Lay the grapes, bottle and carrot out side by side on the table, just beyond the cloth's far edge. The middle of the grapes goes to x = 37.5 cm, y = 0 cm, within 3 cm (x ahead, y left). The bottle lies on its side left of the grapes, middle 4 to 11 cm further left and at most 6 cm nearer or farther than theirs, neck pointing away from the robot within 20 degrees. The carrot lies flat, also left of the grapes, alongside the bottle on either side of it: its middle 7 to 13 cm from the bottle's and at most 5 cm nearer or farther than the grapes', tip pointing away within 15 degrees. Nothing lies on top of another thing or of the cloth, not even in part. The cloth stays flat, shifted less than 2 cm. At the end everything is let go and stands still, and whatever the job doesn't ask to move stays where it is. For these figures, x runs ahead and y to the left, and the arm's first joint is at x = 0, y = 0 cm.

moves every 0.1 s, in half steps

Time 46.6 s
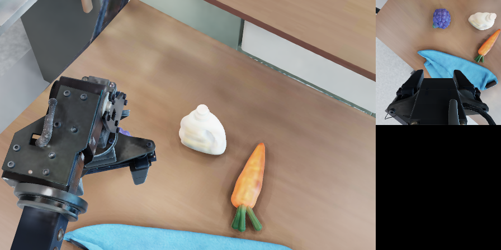C560 R479630311498600508402500479053

R513508515508506501500
R532518530516516503500
R541522537522522504500
R545528539524526504500
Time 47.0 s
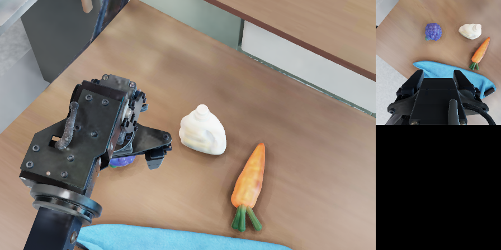C560 R484632317498597523401501487053

R543530537524526502500
R541526533524526502500
R539524533526526502500
R541526533528528500500
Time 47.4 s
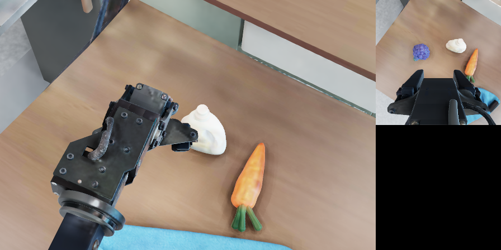C560 R490635325502590543400501503053

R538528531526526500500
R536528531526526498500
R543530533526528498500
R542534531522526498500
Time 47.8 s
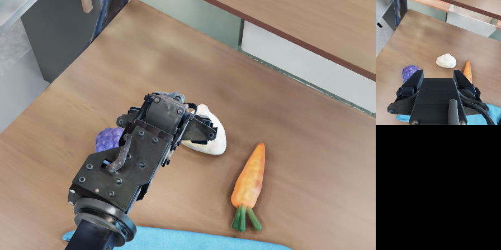C560 R497639332512579560402500519053

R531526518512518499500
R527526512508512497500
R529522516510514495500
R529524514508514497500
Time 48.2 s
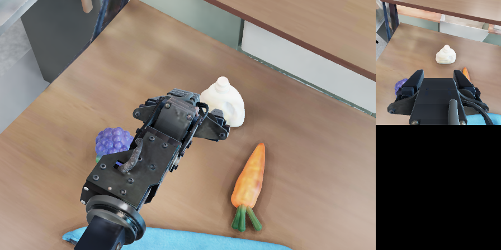C560 R500641337518573566404498528053

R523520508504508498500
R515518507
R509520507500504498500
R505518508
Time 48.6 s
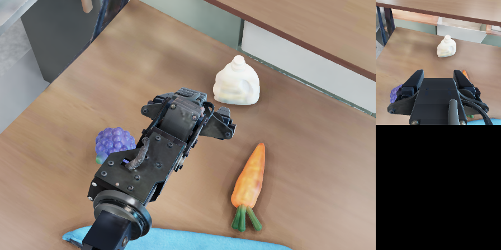C560 R502643339520571567405498531053

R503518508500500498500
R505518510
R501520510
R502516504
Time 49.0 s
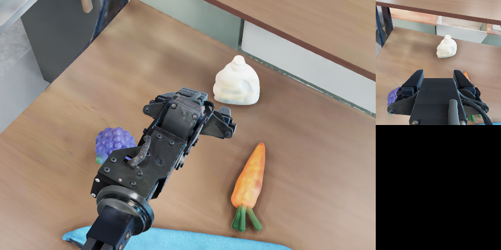C560 R502645340520571567405498531053

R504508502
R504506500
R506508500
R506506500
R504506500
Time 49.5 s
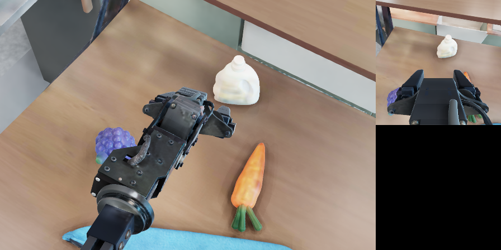C560 R502646341520571567405498531053

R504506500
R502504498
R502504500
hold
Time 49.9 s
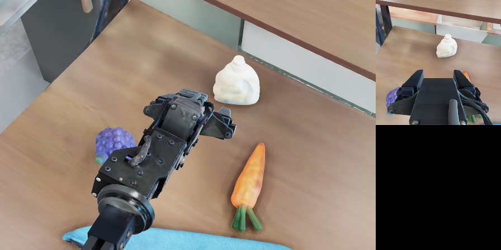C560 R503646340521571567405498531053

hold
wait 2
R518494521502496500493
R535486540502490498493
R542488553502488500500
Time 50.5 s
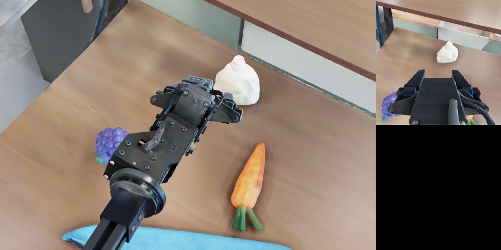C560 R505645346518570569403501524047

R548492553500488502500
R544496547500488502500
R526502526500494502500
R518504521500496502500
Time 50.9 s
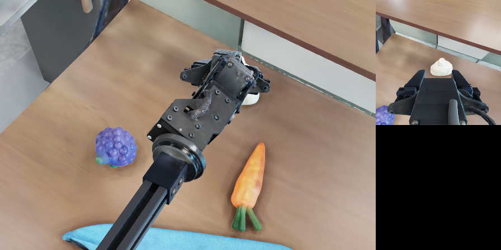C560 R512645354513571570402501518047

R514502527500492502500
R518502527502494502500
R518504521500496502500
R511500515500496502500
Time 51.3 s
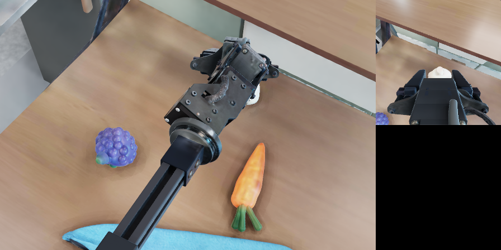C560 R515645359510571570401501513047

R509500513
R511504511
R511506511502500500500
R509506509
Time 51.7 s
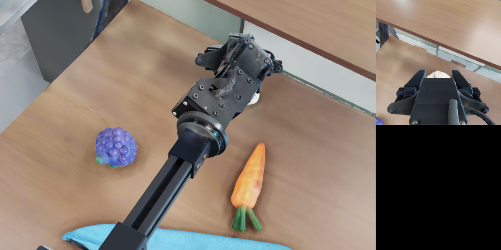C560 R516647361510571570401501512047

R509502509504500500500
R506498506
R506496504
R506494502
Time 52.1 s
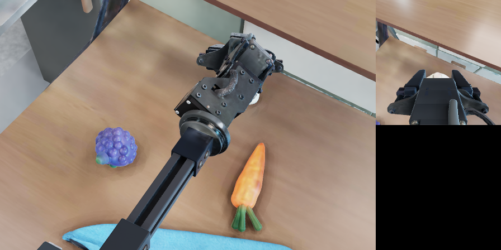C560 R516648362509570571401501512047

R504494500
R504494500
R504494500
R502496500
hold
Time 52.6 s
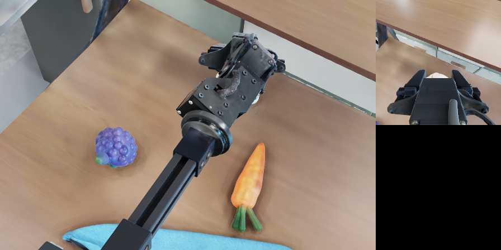C560 R517647362509570571401501512047

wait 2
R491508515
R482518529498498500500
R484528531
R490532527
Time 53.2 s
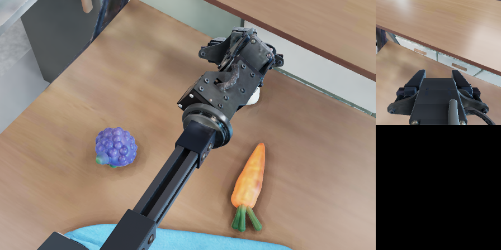C560 R516650366509569572401500513047

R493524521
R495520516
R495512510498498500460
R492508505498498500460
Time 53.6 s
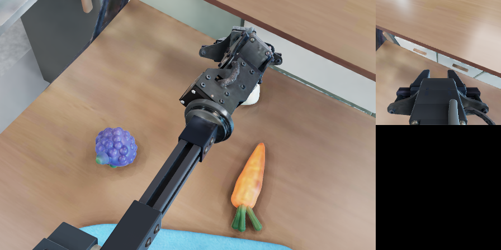C560 R517652368509569571401500513024

R494504502498498500468
R492502503498498500486
R494502502500498500487
R494504502500498500487
R494504500498498500487
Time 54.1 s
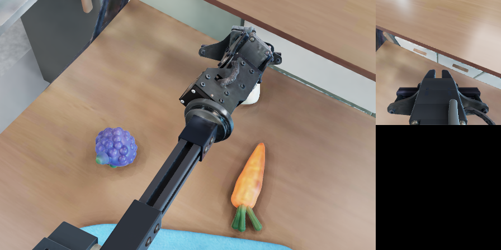C560 R517652368509569571401500513014

R498490496
R502476494
R504466494
R502460498
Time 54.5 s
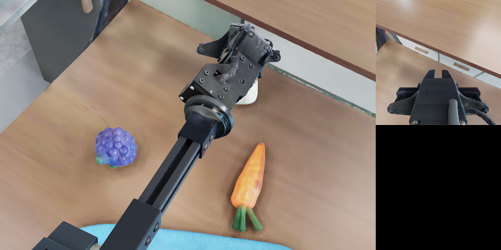C560 R516651368507571570401499512014

R504468498
R502478498
R502488496
R502488498
R504488496
R504490496
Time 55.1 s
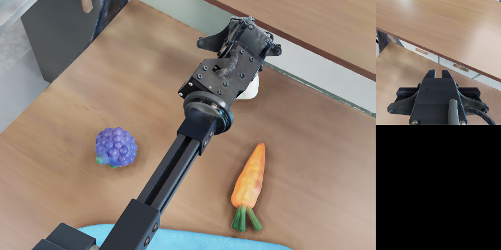C560 R516648368508571570401499512014

R502492498
R500494498
hold
hold
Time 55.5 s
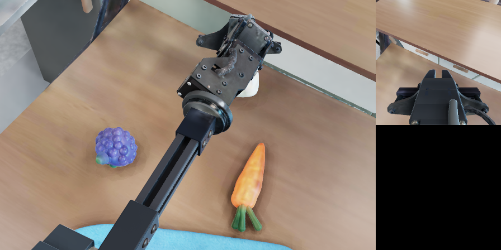C560 R516647368508570571401500511014

hold
hold
R497500492490508503490
R491500483480512503490
R492494476476516504490
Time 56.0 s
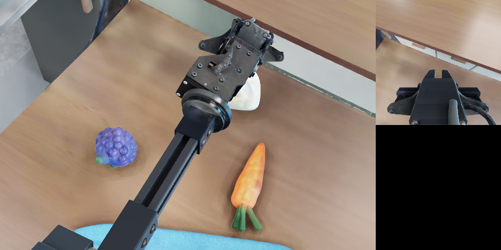C560 R517648364511578562402499520014

R486488477474518506490
R486492477472518506490
R490498477473520508490
R490506477471522510490
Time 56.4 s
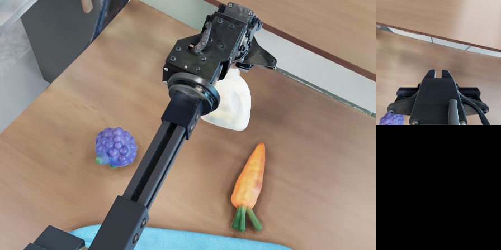C560 R515645358515589543406499535014

R492512478471522510490
R493518480469520512490
R491520481469520516490
R493522480473520516490
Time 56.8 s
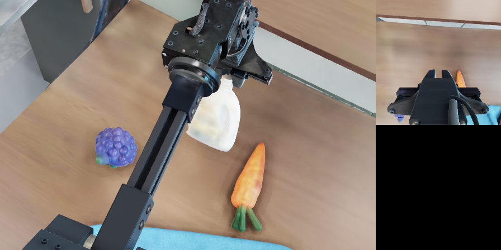C560 R513646352510597521413499549014

R490524479475518516490
R493538482477514512490
R495550486479512510490
R502560496488506507506
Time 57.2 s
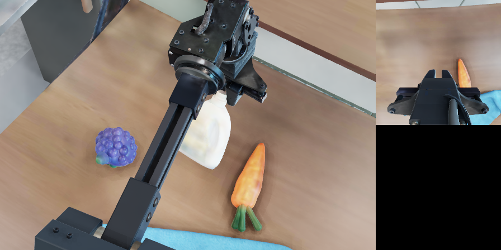C560 R512651349505600508418499558014

R507562508
R515552519
R524540526496500506500
R524546528497500508500
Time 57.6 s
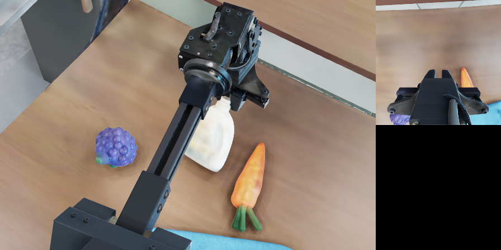C560 R513659352504600506418500558014

R520548525496498504500
R515540513494500504500
R509542509494500504500
R509542509494500504500
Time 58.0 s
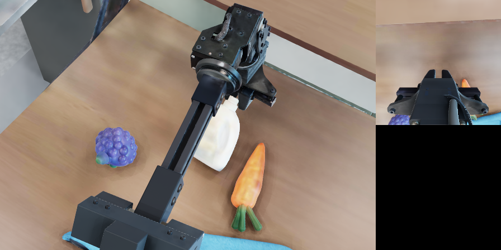C560 R517665356503600504418500557014

R509540507494500504500
R504536506496500504500
R504526504
R504524502498500504500
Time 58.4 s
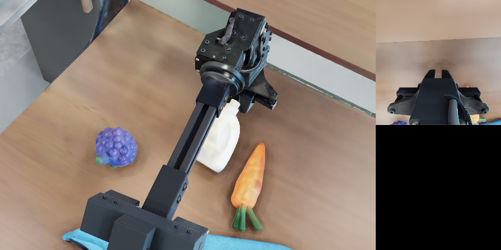C560 R517669357502600502418501557013

R504524502
R504526502496500504500
R502528504
R502526502
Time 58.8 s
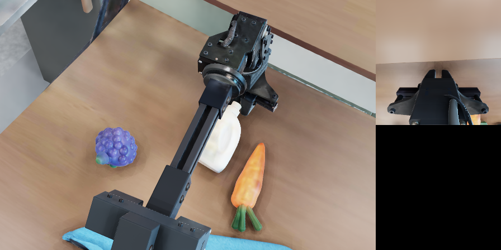C560 R518671358502600501418501558013

R500518500498500504523
R500512500498500504523
R502512500498500504515
R502512500
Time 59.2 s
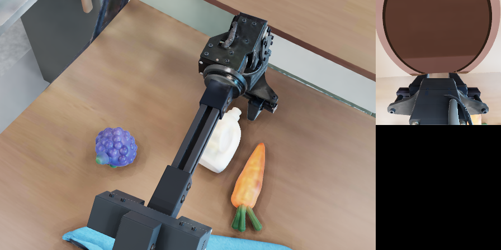C560 R518672358501600501418500558036

R500512500
R500510498
hold
hold
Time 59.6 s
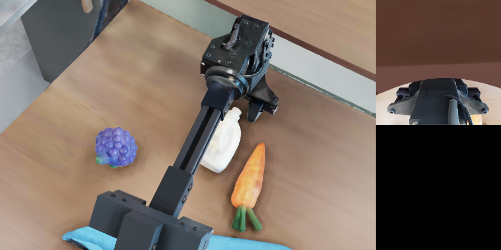C560 R518673358500600500418500558036

hold
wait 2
R498474500500498498518
R494444502502498498518
R499422480502492498510
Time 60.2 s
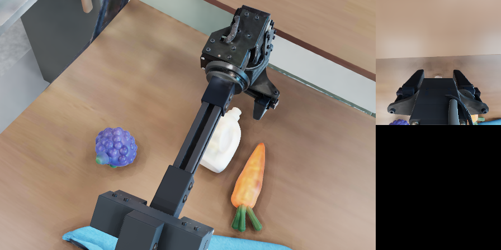C560 R518668357500600500417500556052

R503414456502486498500
R503430436502484498500
R507438429506488496500
R503452430506488498500
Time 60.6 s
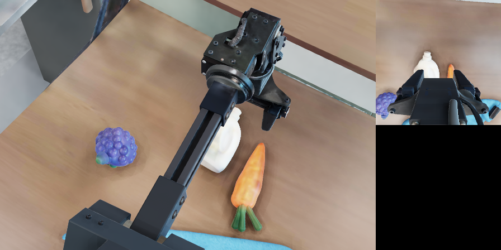C560 R518658345500600499411500546052

R501474430504488498500
R499488428504488500500
R499494430504488500500
R500506446504492498500
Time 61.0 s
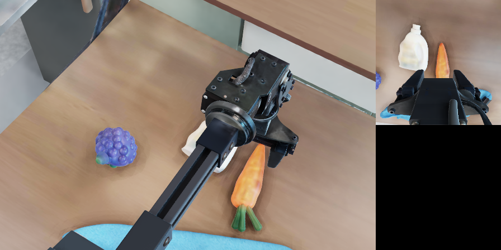C560 R519658332499600500407499537052

R499514464502494498500
R498518474
R499516480502496498500
R499512486
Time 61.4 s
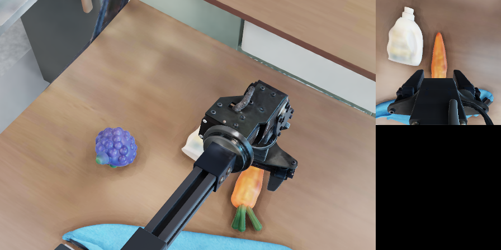C560 R518663327499600499406500534052

R500508494
R500508498500500500500
R500510498
R500512498
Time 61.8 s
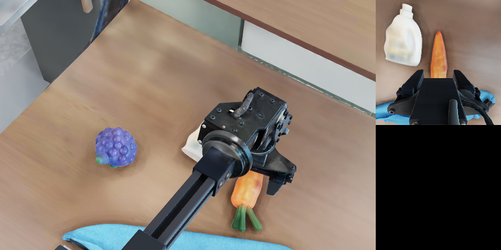C560 R518665326500600500406500534052

R500512498
R502510498
R502506498
R500504498
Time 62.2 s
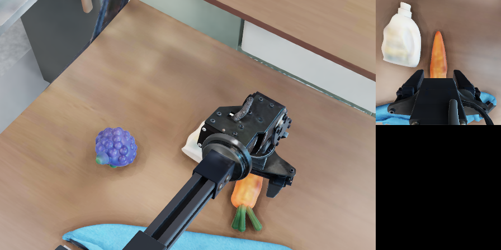C560 R519666326500600500406500533052

hold
hold
hold
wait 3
R498518498
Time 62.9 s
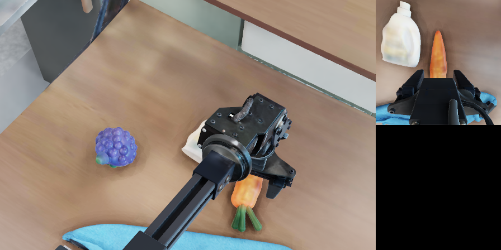C560 R519667326500600501406500534052

R498538494
R497538492
R498530496496500502500
R500514500498500502460
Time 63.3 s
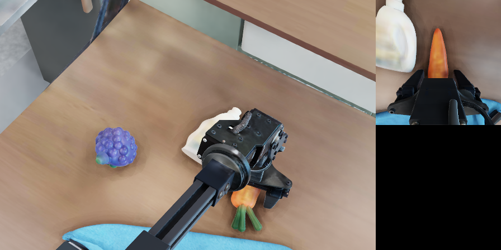C560 R518673325500600500406500534046

R500506500498500502460
R500502500500500500461
R500500500500500500470
R500500500500500500471
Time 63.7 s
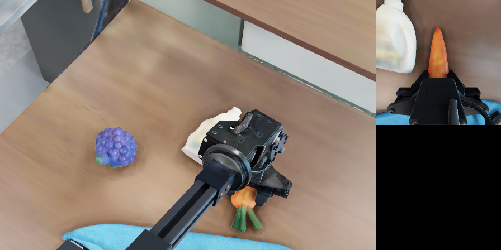C560 R518673325499600500406499533029

R500500500500500500472
R498476502
R496450506502498498490
R498442504
R500440506
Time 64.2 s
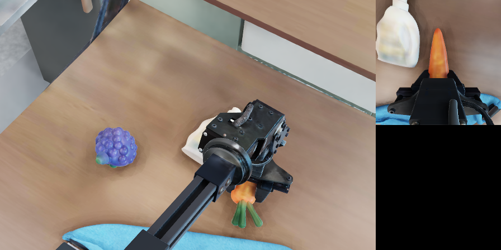C560 R518668325498600498406499533029

R500458504
R500480502
R500490500
R500488500
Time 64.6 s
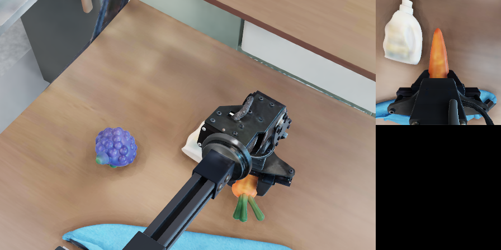C560 R518665326499600499406499533029

R500488502
R500492502
R500494500
hold
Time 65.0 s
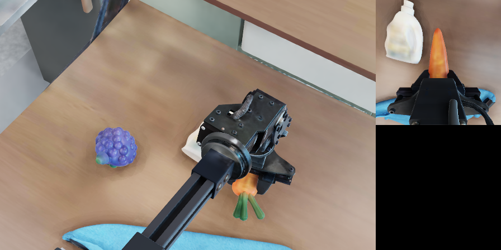C560 R518664326499600500405499533029

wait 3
R480494522498506500490
R459488543498510500490
R468494532
R463506537498504500490
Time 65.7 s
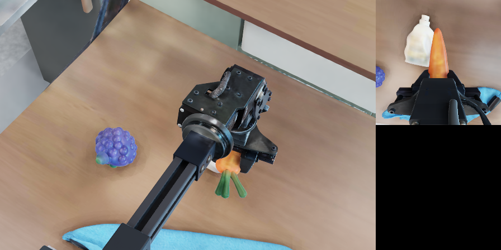C560 R512660332499600502408499539029

R457512547496516502490
R456510553496518500490
R446516558496516500490
R448520556498518500490
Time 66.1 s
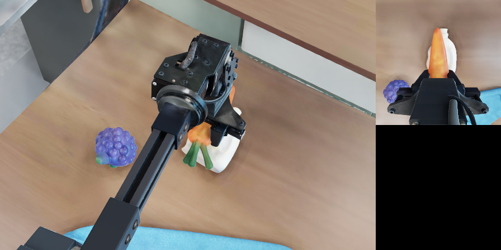C560 R504660342499600502415498553029

R450522556496518500490
R468518532496508500490
R470526532496508498490
R467526541496514496490
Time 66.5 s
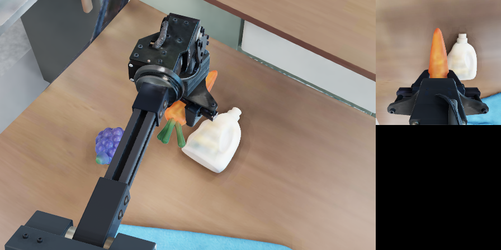C560 R498661349499600502420498560029

R465530543496512498490
R468540532498506500490
R480542522
R491536517498504498490
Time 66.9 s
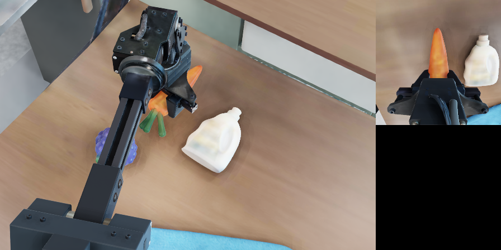C560 R492666356499600501424499565029

R491532515
R493524509
R496522502
R500522500
